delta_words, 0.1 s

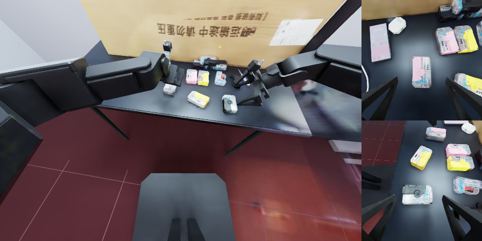R 242 352 332, -67 74 8, 11 -1 99, 99. L -51 349 416, 16 81 56, 96 0 -27, 99. Base. Camera 426, 1 87 50, 100 -1 0

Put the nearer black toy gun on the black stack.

R left 1 down 5 near 1 B500500500
